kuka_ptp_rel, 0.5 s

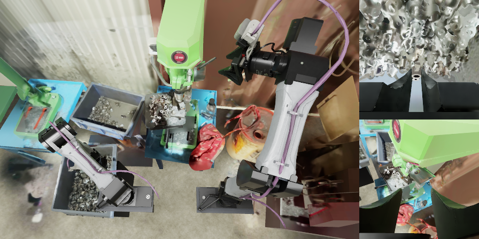R joints -16 87 117 -74 -65 -60, 330 -147 422, 54 79 -30, 84 -46 30, 52. L joints 50 147 45 21 -11 -47, 168 412 -234, -4 25 -97, 99 14 0, 15. Camera -82 -18 831, 48 1 -88, 2 -100 0

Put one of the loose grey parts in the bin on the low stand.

R: GRIP(52.0)
L: PTP_REL {A1 0.02, A2 -0.10, A3 -0.05, A4 0.00, A5 -0.02, A6 0.03}
L: GRIP(8.0)
